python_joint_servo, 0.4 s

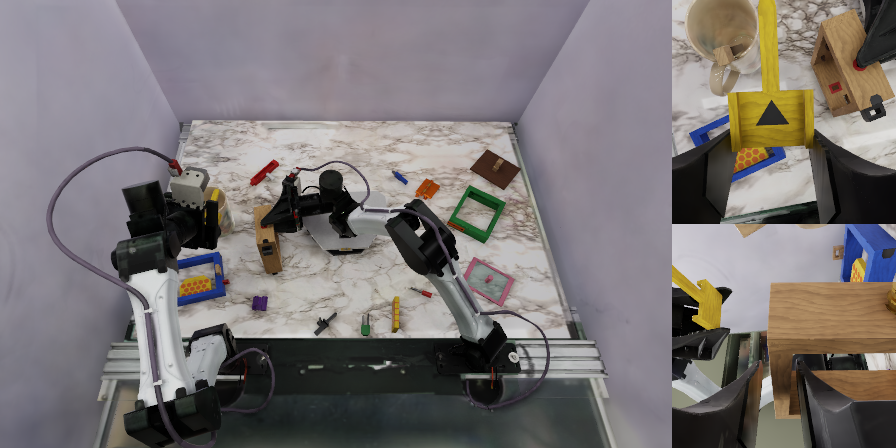R joints 44 140 94 47 -57 96, 298 211 146, -20 98 1, -11 -2 -99, 28. L joints 16 52 65 -57 20 18, 235 326 240, 73 -14 -66, -19 -98 0, 56. Camera -162 46 951, 50 -1 -87, -1 -100 1
right.servo_j([0.769, 2.452, 1.635, 0.826, -1.000, 1.680])
right.gripper.move(0.028)
left.servo_j([0.271, 0.909, 1.128, -0.995, 0.342, 0.319])
left.gripper.move(0.056)

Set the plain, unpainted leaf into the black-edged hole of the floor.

right.servo_j([0.789, 2.463, 1.655, 0.806, -0.963, 1.679])
left.gripper.move(0.045)
